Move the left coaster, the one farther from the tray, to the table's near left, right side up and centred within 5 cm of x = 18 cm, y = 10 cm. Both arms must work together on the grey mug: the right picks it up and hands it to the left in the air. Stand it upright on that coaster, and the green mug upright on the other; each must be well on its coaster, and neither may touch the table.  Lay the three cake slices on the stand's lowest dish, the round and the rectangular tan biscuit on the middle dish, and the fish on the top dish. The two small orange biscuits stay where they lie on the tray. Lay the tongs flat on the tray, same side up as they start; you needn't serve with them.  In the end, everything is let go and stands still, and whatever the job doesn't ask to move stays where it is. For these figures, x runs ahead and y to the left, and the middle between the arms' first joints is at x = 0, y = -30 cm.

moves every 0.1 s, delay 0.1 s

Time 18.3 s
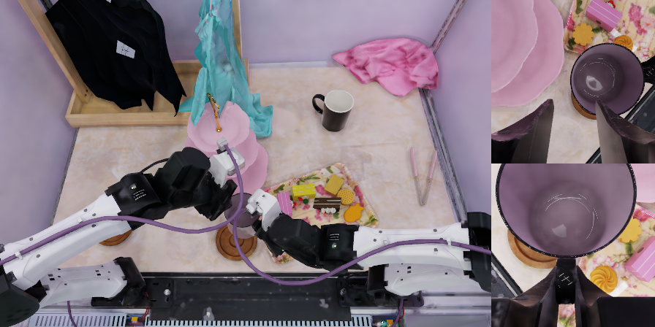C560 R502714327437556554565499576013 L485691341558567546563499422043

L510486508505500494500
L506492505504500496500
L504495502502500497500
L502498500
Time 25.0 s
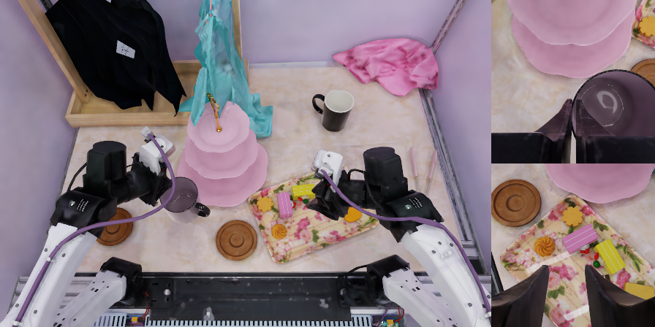C560 R534697341420549535539499592039 L449690351550559564579500438004

R534542513506486503522 L439512492497488497496
R534540512507488503516 L440517486497486496496
R528533509504492504519 L443522478496485495496
R522526507501496504509 L446525472494485494496
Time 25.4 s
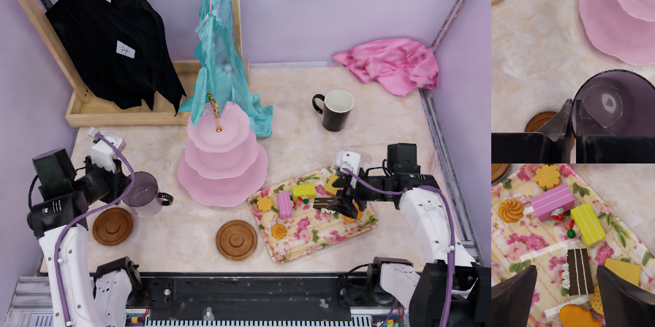C560 R548713349420552530535500594063 L422690352530557577592503462004

R510511502501497505506 L451528471494486493496
R501500499502497505500 L455528474495487492496
R496493498503497505500 L474532484495493490496
R495491497502498506500 L490536492496497488496
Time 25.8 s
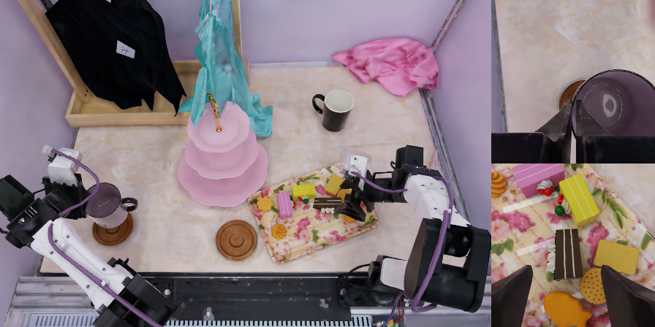C560 R554720350420553528533500594070 L398695345505559581599506489004

R495492497500498506500 L508528498498503488496
R495492497500499506500 L514518500499504489496
R496492497500499506500 L514508501501504491496
R497494499500500504500 L515507501501504490496
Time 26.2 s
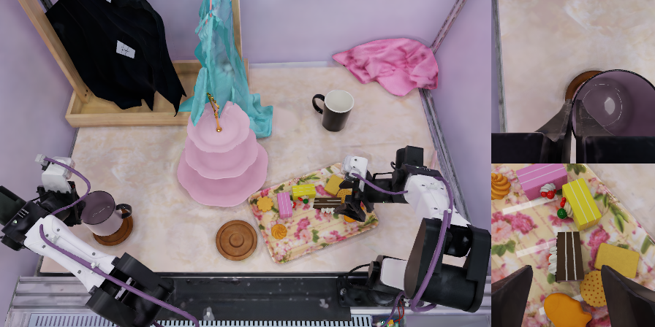C560 R553719350418551527531500595070 L394702344505562579600503491004

R499495500 L516508500500504490496
R499497501 L517508500500503489496
R500498502 L516508499499503489496
L514507498499502491496
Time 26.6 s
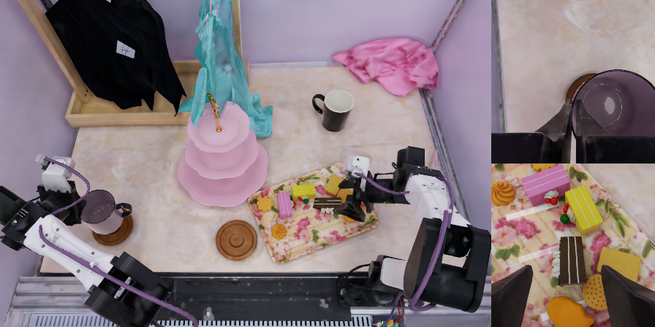C560 R552718349417548527531500595070 L395702345507560579599502490004

L511504498499501493496
L507502498499501496496
L503501499
hold
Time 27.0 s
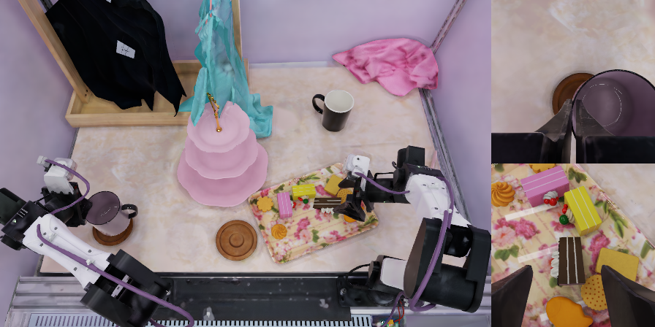C560 R552718350417548527531500595070 L398703344513560579599495488004

hold
hold
hold
hold
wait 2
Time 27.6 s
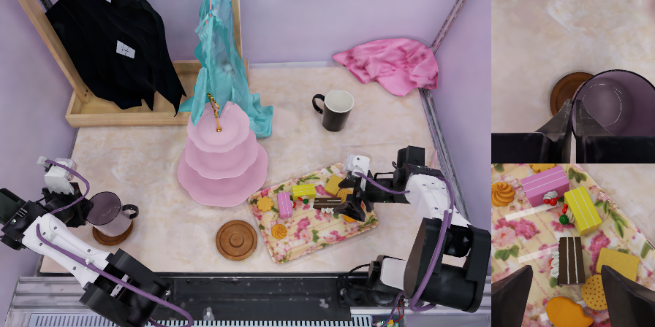C560 R552718350417548527531500595070 L398704344513561578599494488004

hold
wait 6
R497511509504499499500 L487506505502500502496
R494522518508498498500 L474514509504501504496
R491530515506498498495 L473521509503501503496
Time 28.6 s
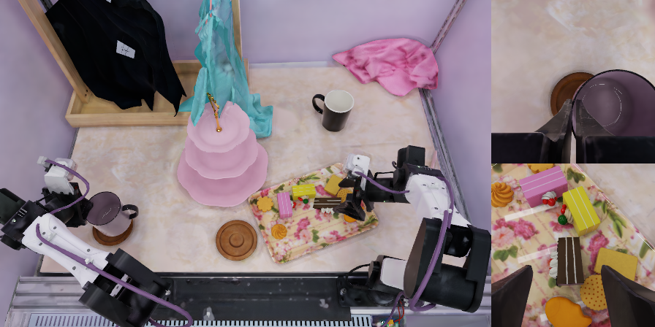C560 R552718350417548528532500595070 L398704344513561578599494488004

R488537506502498499495 L478527507502500501496
R490532499499499500500 L491526503
R493526497498500500500 L499521501502500500496
R494523494497500500500 L502519499501500499496
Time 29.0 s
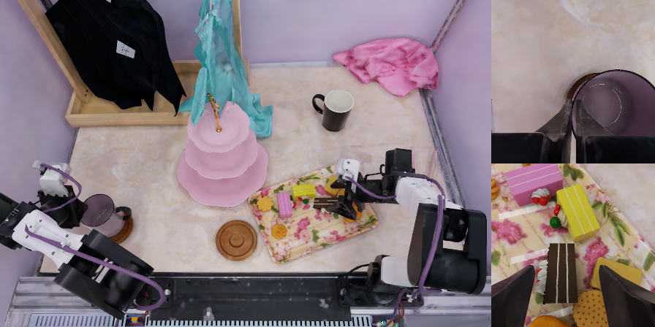C560 R549726353416547527529497596066 L391712346513561578599494488004

R494522490496500500500 L505520498500500497496
R495518490496500500500 L505515498
R497514492497500500500 L504510499
R499510494 L503505500
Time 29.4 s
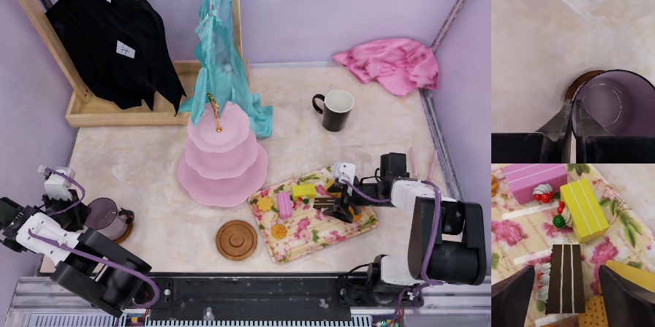C560 R547730352416547526529499596066 L392716345514561578599493488004

R499509494 L502504500
R499509492497500499460 L503505499501500498526
R499509492497500499460 L504505499501500498526
R499508492497500499460 L504505499500500498523
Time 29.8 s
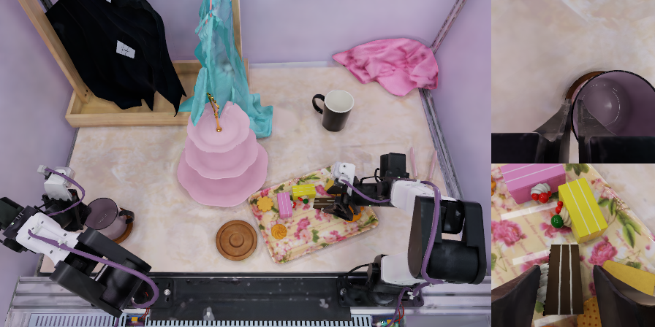C560 R547730353416547526529499596044 L392716346514560579599493488017

R499506494498500499468 L502506497
R500505495498500500469 L501505496
R500504496498500500470 L500504497
R500504495498500499470 L500504497
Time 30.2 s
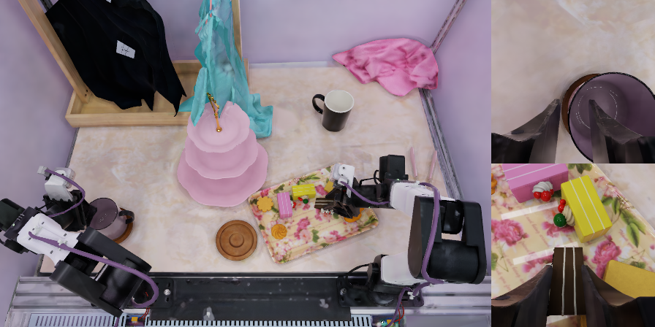C560 R547731352416547526529498596031 L392716346515559579599492487029

R500504496 L500504497
R500504496 L499503497
R500504496 L499503498
R500504495 L499502498
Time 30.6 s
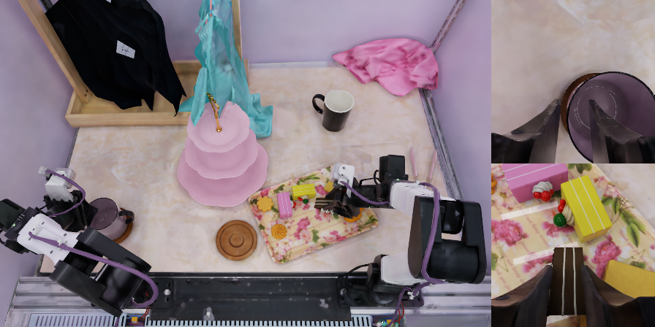C560 R547731352416547526529499596031 L392717346515559579599492487029

R500503495 L499502498
R500503495 L500502498
R500504495
R500504495
R500503495
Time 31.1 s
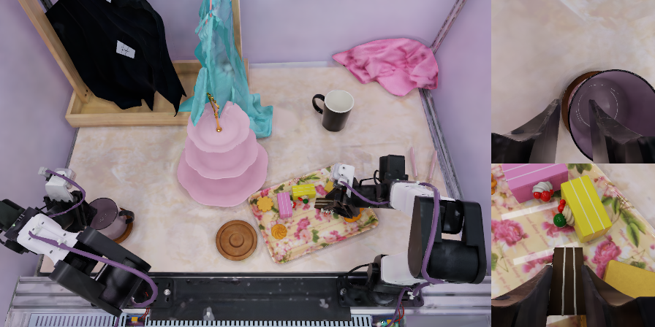C560 R547731352416547526529499596031 L392717346515560578599492488029

R500503496
R500504495
R499488486492499500490 L506490495499500497500
R498473477487499501490 L511481491498501495500
R488453499493500504490 L513462487498501494500
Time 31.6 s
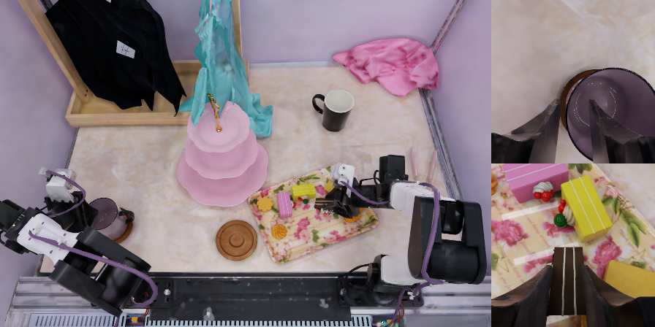C560 R547731351416548525529501596031 L393718344516561577599489488029

R479436528502501507490 L510443487500502496500
R462430564515497515490 L506432491
R450430585523494522490 L506430494502501498500
R443448585524489525490 L500440500504502501500
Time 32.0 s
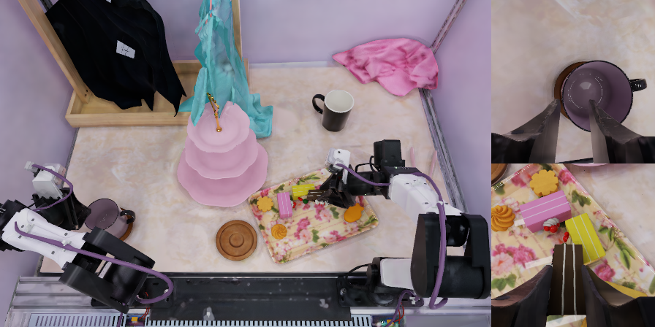C560 R540718357413544522527504596031 L393704341516563576599487490029

R440461578522484526490 L493451505505501505500
R439471565519486522490 L494469506505501503500
R438475557517489518490 L497481506504501502500
R447484535511492512490 L499487505504501501500
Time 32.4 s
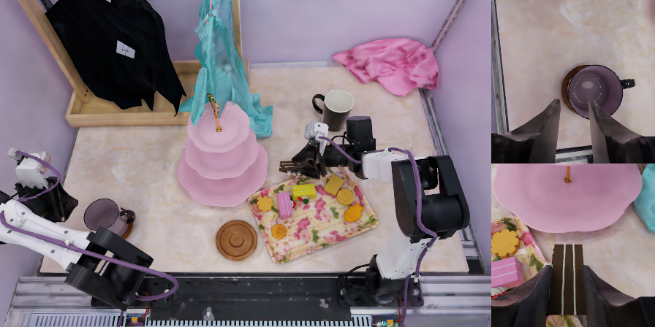C560 R525718375405528517518502598032 L392692341514563577599491490029

R456491518506494507490 L499488505504501501500
R476488512505497504490 L499488505504501501500
R488485513506500503490 L499488505504501501500
R496481517508501503490 L499489505504501501500
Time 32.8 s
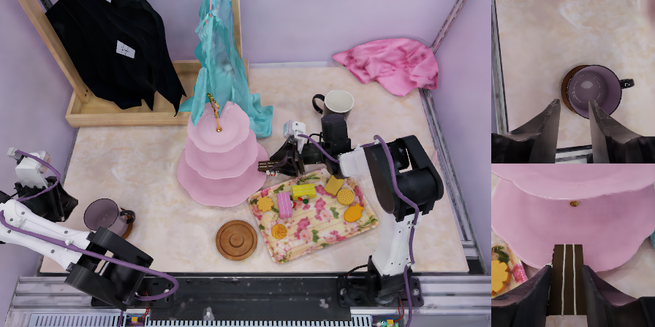C560 R510722378403522508509505599032 L392691341514563577599491490029

R497480517509501503490 L499492505504501500500
R498481517509501503490 L500495503
R498481517509501503490 L500498502
R499483515508501502490
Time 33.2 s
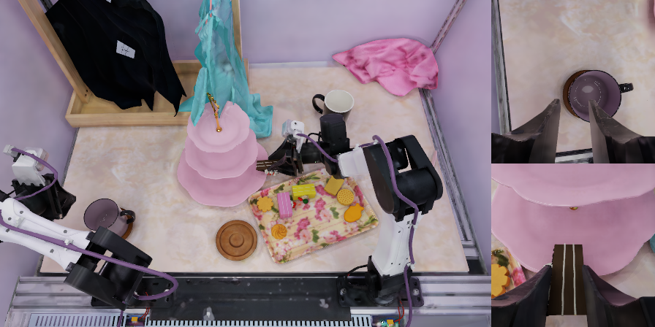C560 R509720379403521509509503600032 L392689342514560578599491489029

R500489509505500501490
R501495504
R502498501
hold
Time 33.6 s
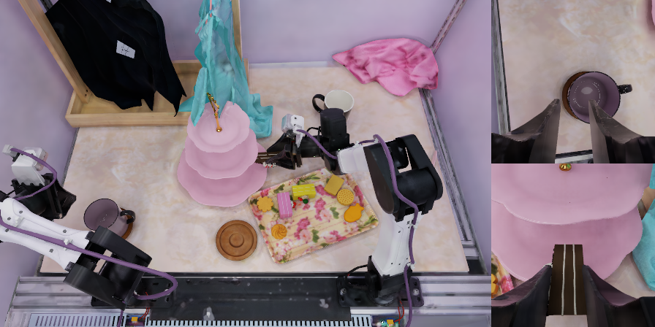C560 R509717382402519510510498600032 L392689342515560579599491488029

hold
hold
hold
hold
hold
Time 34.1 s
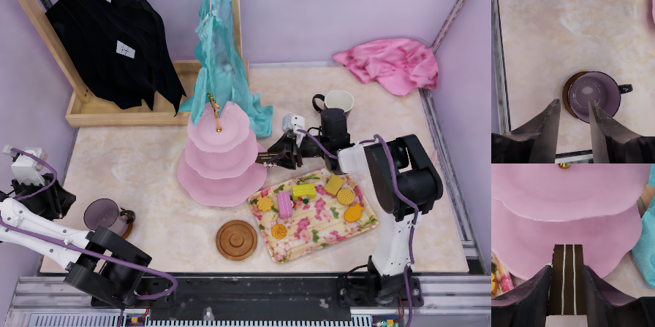C560 R509717382402519510510498599032 L392689342515560579599491488029

R499498499
R499498500
R499497500
R499497500
R499497500
R499498500
R499498500
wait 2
R489497501501501501490
R479497503501502501490
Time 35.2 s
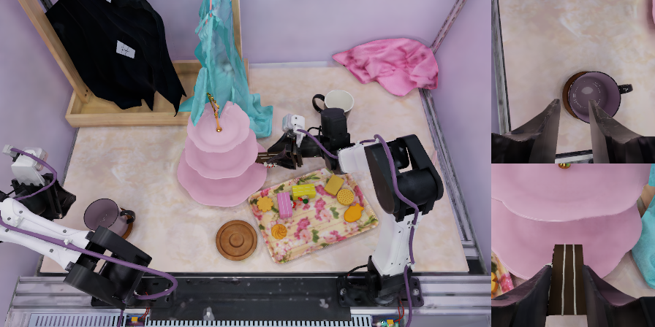C560 R509717382402519510510498599032 L392689342515560579599491488029

R474501503
R472507504501501501490
R479518502499501500490
R487528501496501499490
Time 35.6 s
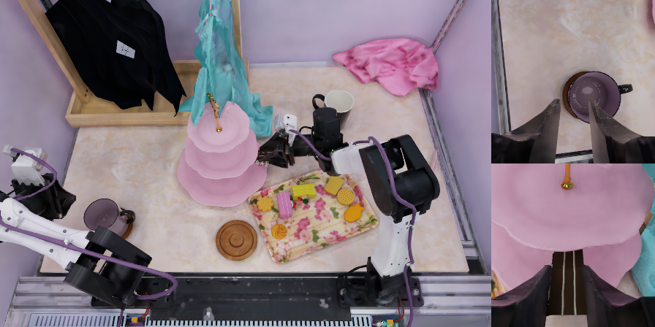C560 R503715382402517510509494599032 L392689342515560579599491488029

R494528500495502498490
R496521499496502498490
R497515499497502499490
R497513499497501499490
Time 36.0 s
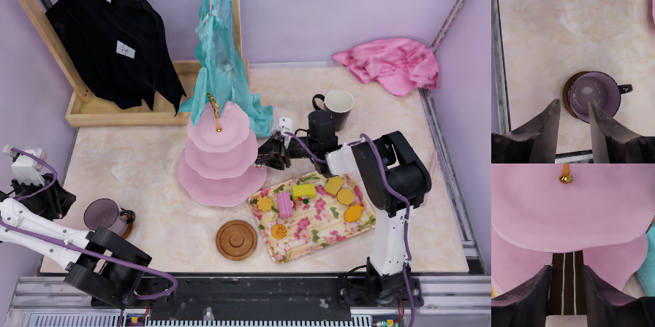C560 R501718382402518510509495599032 L392689342515560579599491488029

R497514498497501499516
R498515498496501499516
R498514498496501499515
R499510498497501499500
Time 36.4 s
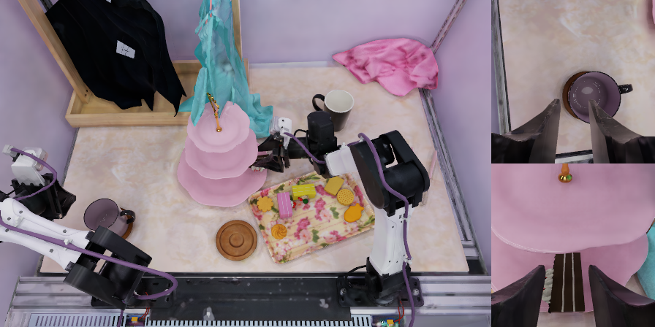C560 R501720383402518510509496599046 L392689342515560579599491488029

R500506498
R501502498
R501502498
R508498494497499499500
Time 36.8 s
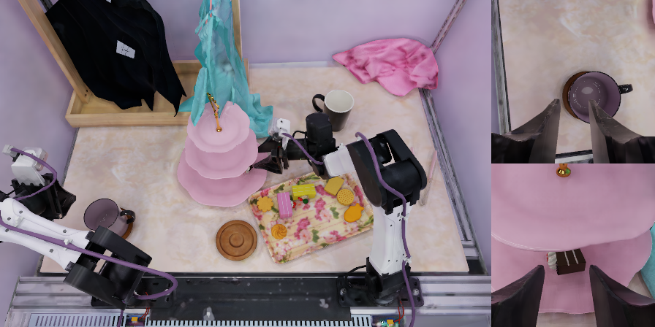C560 R500721383402518510510497599047 L392689342515560579599491488029

R515492490495498498500
R529492482494496496500
R540489475495493496500
R546490471496492494505
